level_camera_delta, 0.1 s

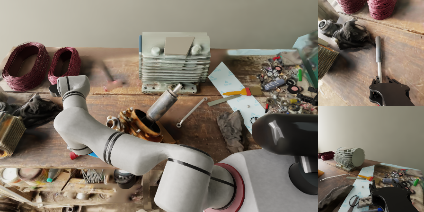R 584 609 549, -46 35 81, 87 0 49, 62. L -356 755 467, -29 95 11, 87 22 44, 28. Camera 780, 0 78 62, 100 0 0

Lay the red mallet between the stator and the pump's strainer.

R500500500500500500501 L500504501500500500499
